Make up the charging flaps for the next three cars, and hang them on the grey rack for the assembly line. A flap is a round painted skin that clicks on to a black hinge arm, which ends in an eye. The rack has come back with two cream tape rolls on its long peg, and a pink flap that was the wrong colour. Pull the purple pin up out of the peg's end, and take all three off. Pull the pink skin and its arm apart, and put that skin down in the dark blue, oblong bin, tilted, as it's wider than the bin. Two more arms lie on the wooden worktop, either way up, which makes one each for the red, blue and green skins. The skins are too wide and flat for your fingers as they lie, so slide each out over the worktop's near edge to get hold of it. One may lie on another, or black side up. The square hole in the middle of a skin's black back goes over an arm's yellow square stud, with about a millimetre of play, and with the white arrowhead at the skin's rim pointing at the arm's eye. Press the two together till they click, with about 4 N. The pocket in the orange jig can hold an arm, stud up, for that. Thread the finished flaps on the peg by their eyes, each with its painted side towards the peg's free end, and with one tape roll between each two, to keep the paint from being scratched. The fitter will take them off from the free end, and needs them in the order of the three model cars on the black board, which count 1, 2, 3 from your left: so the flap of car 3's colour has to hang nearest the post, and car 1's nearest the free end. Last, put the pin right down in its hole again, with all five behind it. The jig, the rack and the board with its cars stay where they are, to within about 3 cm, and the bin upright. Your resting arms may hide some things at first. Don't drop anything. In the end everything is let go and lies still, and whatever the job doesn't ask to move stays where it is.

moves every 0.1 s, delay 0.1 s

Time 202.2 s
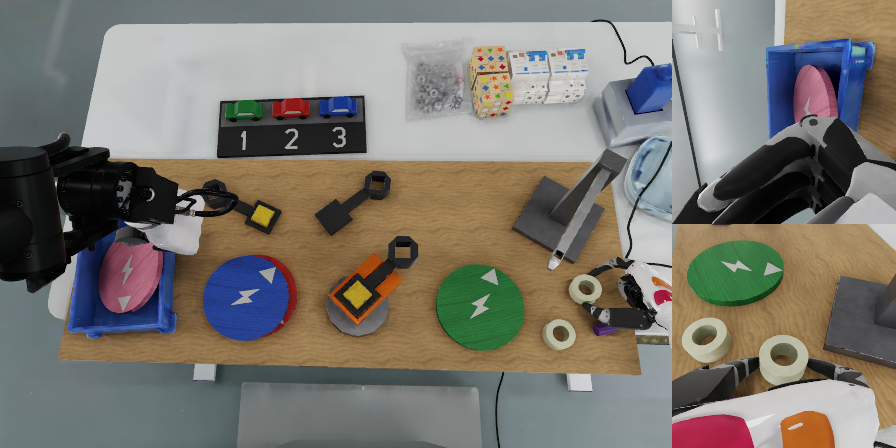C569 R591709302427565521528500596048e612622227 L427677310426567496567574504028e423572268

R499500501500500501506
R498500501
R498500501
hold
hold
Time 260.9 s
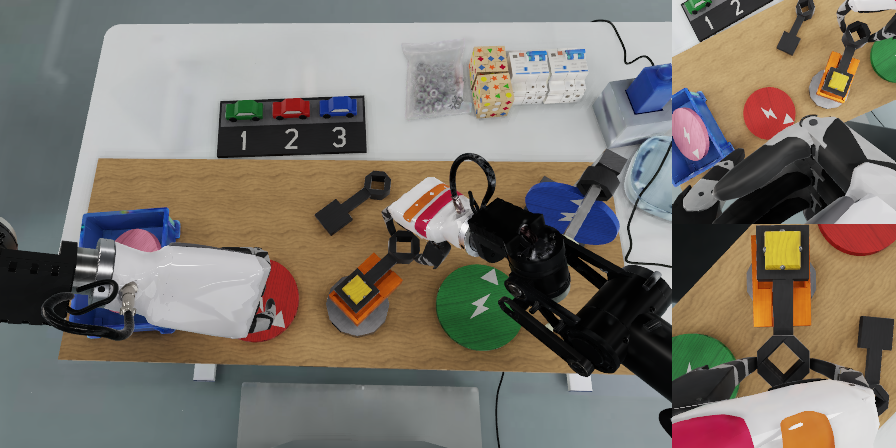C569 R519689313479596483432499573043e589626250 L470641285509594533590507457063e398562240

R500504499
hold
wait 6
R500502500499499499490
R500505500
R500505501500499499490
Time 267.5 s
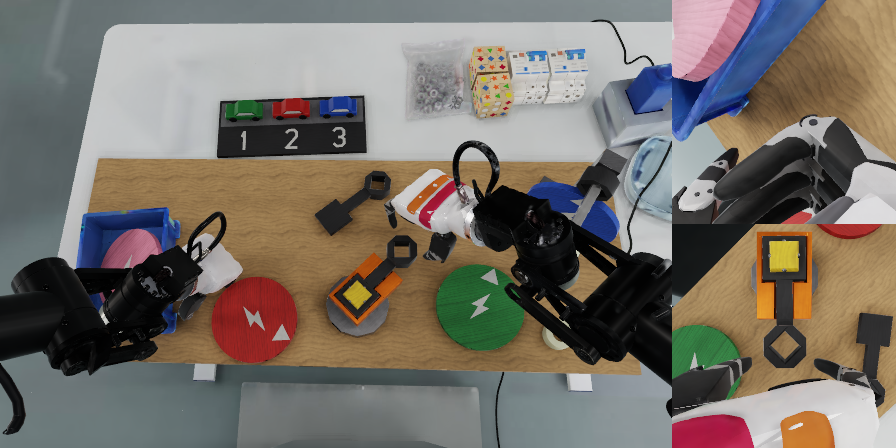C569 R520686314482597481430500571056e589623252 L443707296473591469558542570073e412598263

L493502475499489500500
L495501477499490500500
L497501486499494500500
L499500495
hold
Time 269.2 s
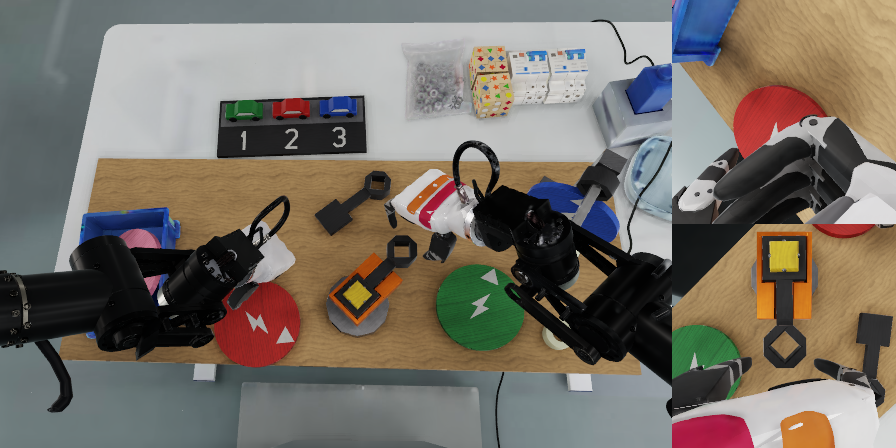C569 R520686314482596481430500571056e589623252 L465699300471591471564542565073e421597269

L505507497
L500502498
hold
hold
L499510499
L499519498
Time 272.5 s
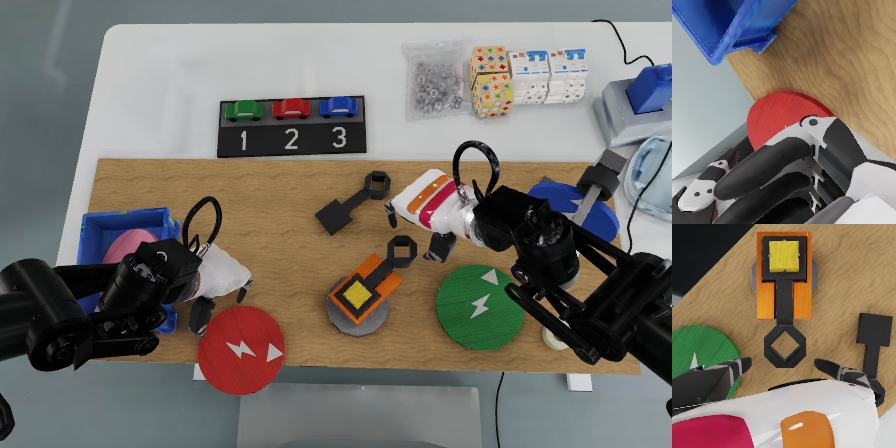C569 R520686314482596481430500571057e589623252 L451697288492587451550546573073e406595259

L488492481484470489495
L489492482485470489495e480501478
L488492482485469490500e481501476
L486494478483469491494
L487493479484469490500
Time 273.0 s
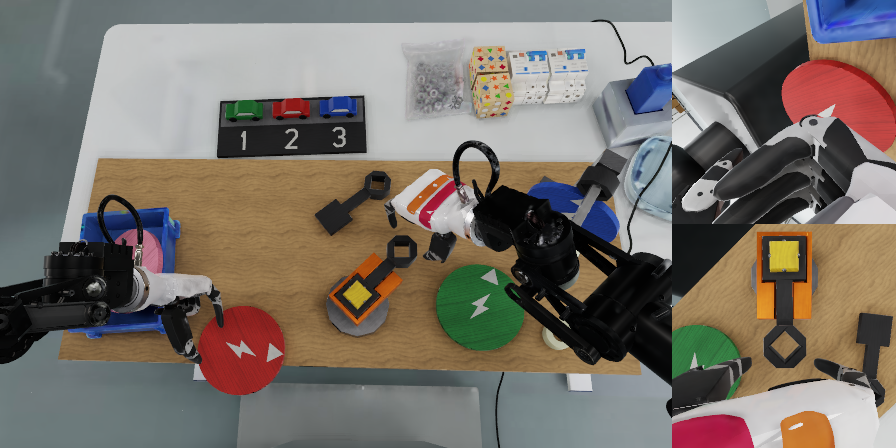C569 R520686314482596481430500571057e589623252 L448692278540566436520562576064e398594250

L488492481485470490495
L487493481484469490500
L488493482484469490494
L488493481484470490500
L488496481484471490494
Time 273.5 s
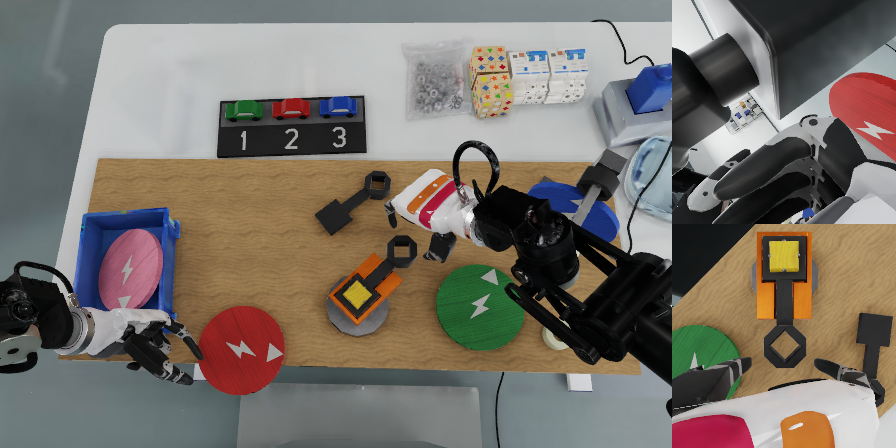C569 R520686314482596481430500571057e589623252 L445687269582536456496581559052e391592239

L488498481484470490500
L489502484485471491495
L490506485485472491500
L491513489485473491500
L492520491485474491500
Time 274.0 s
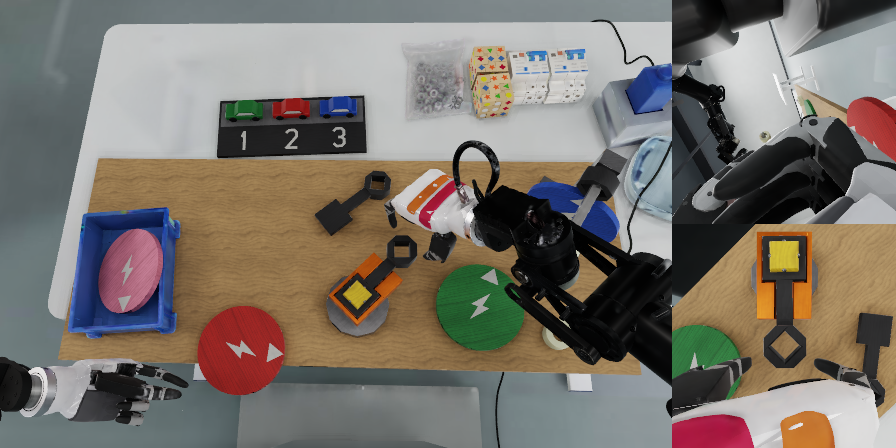C569 R520686314482596481430500571057e589623252 L441687262599511499489595529041e388593232

L494534500487476491500
L496546506487478491500
L499558512488480492500e520563505
L502565514488481492500e532573502
L504543502492490495500
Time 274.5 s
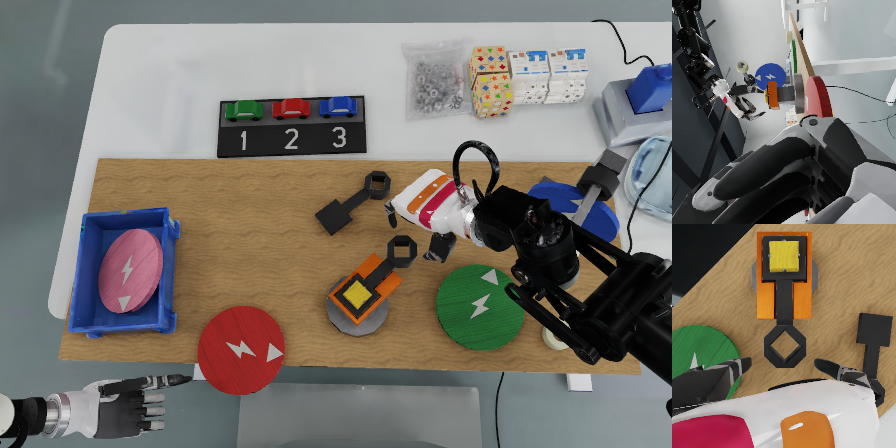C569 R520686314482596481430500571057e589623252 L437707268591500541497600505041e392610233

L508517494497499498500
L503502500
hold
hold
hold
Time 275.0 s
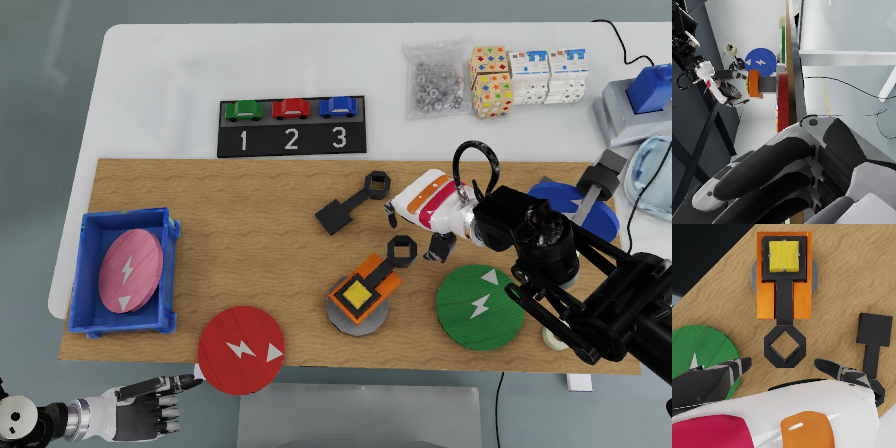C569 R520686314482596481430500571057e589623252 L438714267589500545500600500041e398621233

L511500505
L523500509500499500500
L523498509501499500494
L516498507501500500494
L506499504500500500467
L502500502500500500469
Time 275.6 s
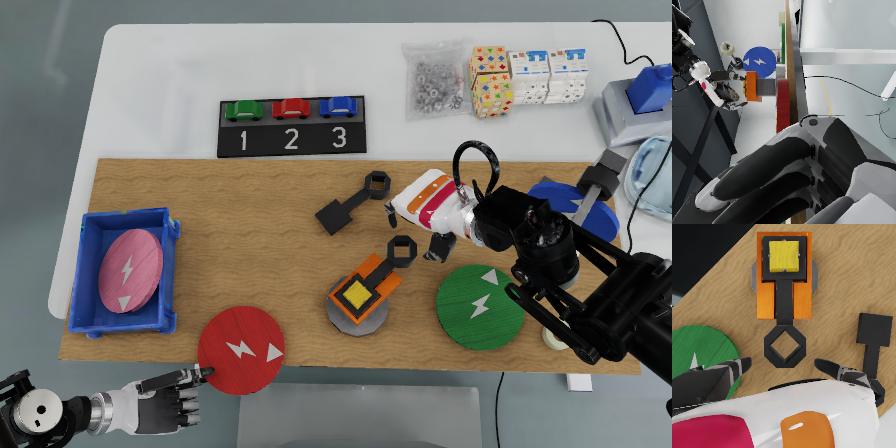C569 R520686314482596481430500571057e589623252 L446714270589500546500600500022e398620234

hold
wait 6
R511486496489512502496 L501486501
R522472491479523504500 L501471501
R527465492477526505491 L510457506503498499496
R526467490477525506492 L518451511505497499496
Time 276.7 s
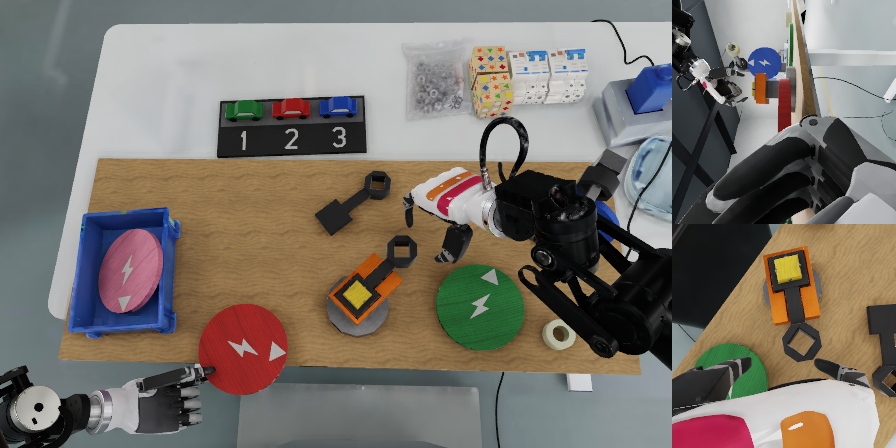C569 R526678312472590467447514584056e592621251 L448707271588500547500600500010e395615234

R522471487479525508490 L532451515507496498496
R518474484481525510494e528464495 L538456519508494498496
R511480477483525513495e539441492 L545460518509494497496
R516481477485529513500e540442484 L548463518509494497496
R510486473489529515500 L551465518509495496496
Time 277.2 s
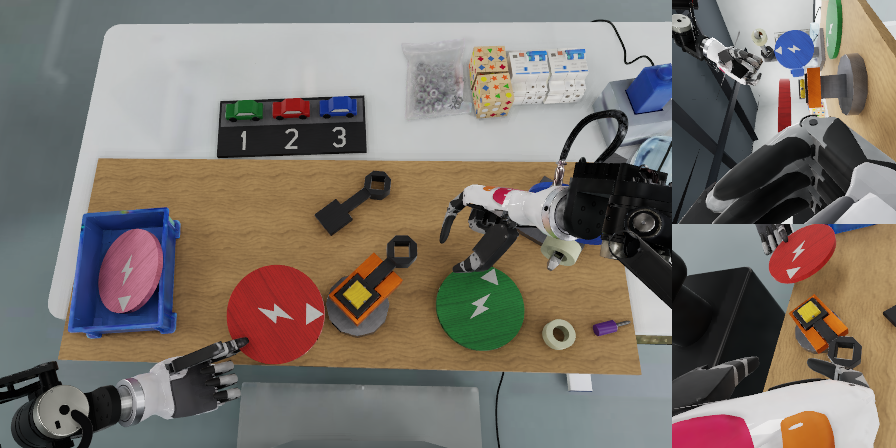C569 R532664302437565458481540590043e603611247 L466686279583491555501599514010e391606234

R500492467492527518500 L554466518509495495496e509521505
R491499460493526521500 L555466518509494496496e514528507
R489503459494526522500e522501463 L555470513507494496496
R488504464492526523500e515505469 L557468515508495495496
R491505470491526521500 L558466517509495495496
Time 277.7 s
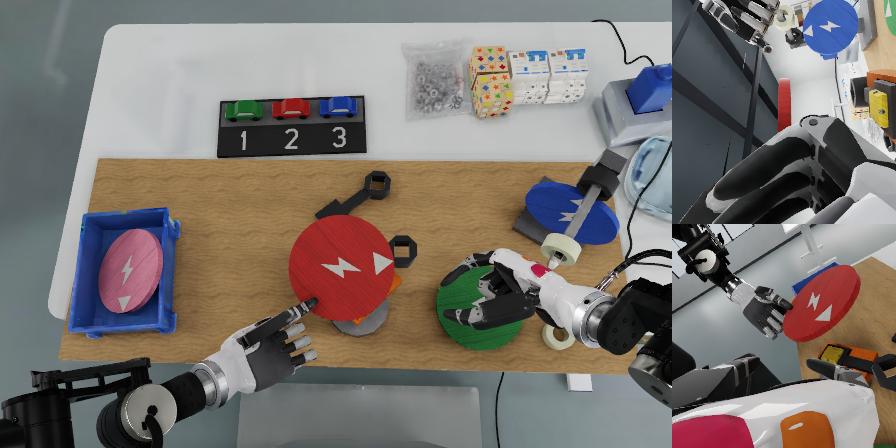C569 R528660286405530492509549587043e616607230 L491670290575478562502595530010e397616238

R492506479489525522500 L537478508505498496496
R492506484487524523500 L517490498501501497496
R494507495486524522500 L502499498
R495507501484523523500
R497507508483523524500
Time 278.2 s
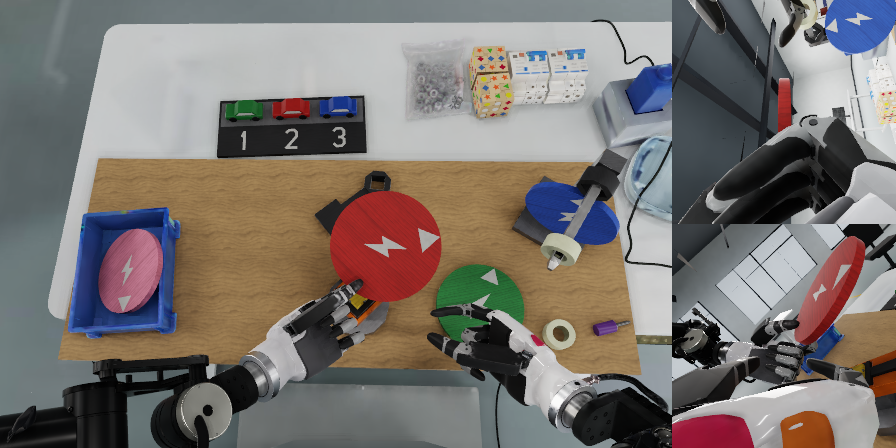C569 R524661280406494535520572567043e616619218 L503664294572472563504593536010e405623243

R499508512482523523500
R499507515482522523500
R498506515482522524500
R499505508490513514500
R499503501497504504500
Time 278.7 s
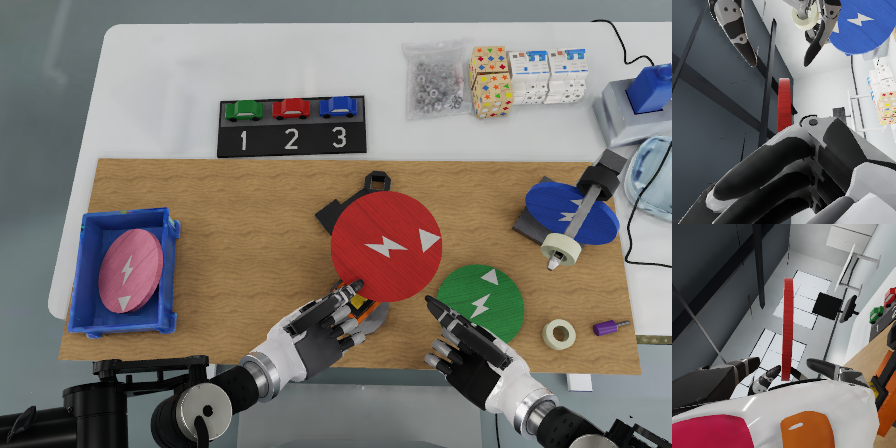C569 R524664287433477571506593537042e609635210 L503663293572472563505593536010e405623243

hold
hold
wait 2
R492497510
R484493520499500501500
R484491519500500502492
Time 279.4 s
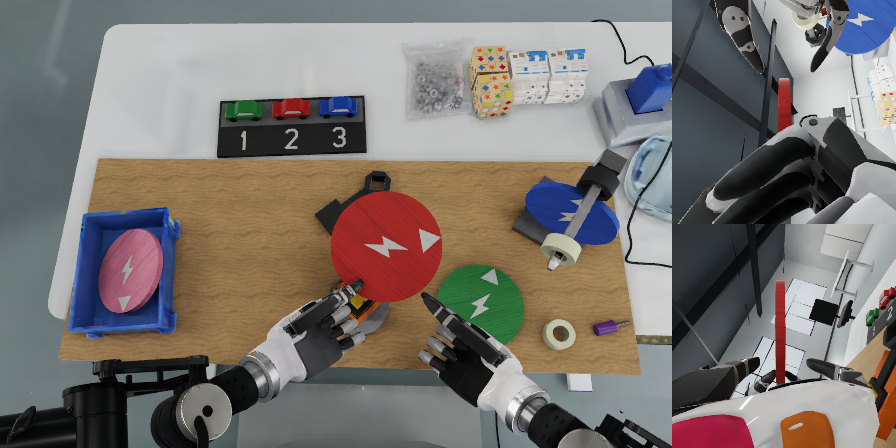C569 R522664290435477573506594534042e606638211 L503663293572472563505593536010e405623243

R488493513501500501492
R494497506500500500466e499497513
R497498502500500500469e503494510
hold
hold
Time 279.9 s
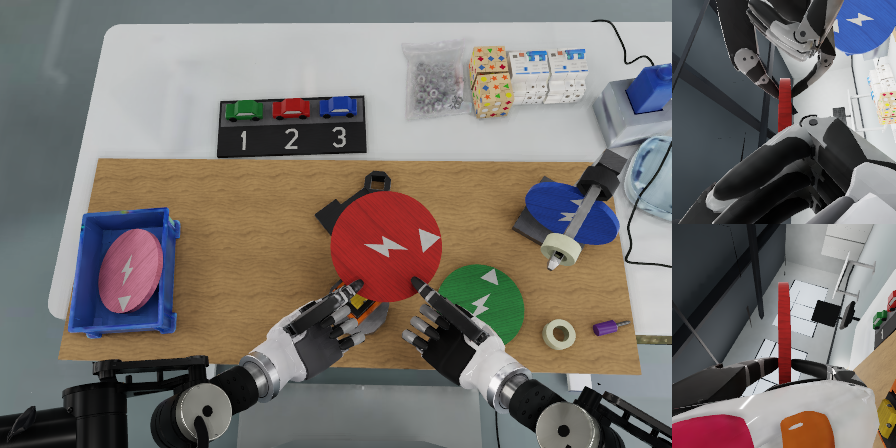C569 R518662294436476573505594534009e603639218 L503663293572472563505593536010e405623243

hold
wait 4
L500500500500500500532
L500500500500500500532
L500500500500500500519
L500500500500500500505
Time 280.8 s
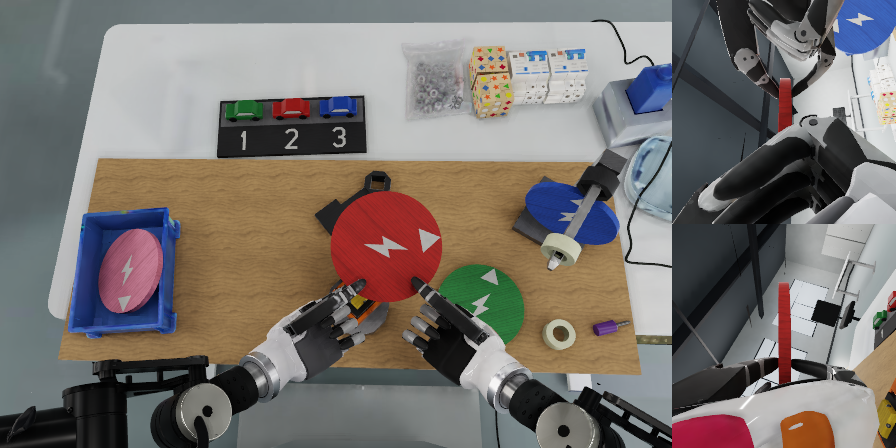C569 R518662294436477573505594535009e604639218 L503663293572472563505593536028e404623242

hold
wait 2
L486505488
L473511476
L477511483
L489505496
